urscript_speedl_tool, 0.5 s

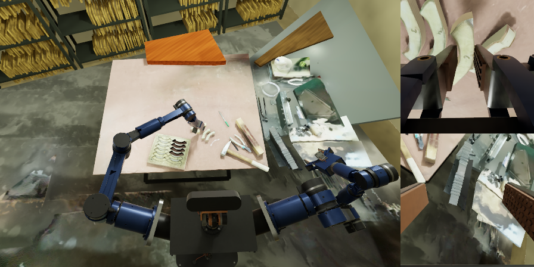R 533 984 388, -2 81 59, 78 -36 52, 74. L -8 1266 695, 14 94 30, -91 1 42, 18. Camera 1332, 0 89 46, 100 0 0

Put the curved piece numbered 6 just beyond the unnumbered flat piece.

speedl(in_tool([0.000, 0.000, 0.000, 0.00, 0.00, 0.00]), a=5) # right
rq_move(3) # right
speedl(in_tool([-0.006, 0.004, 0.009, -0.01, -0.01, -0.02]), a=5) # left
rq_move(255) # left
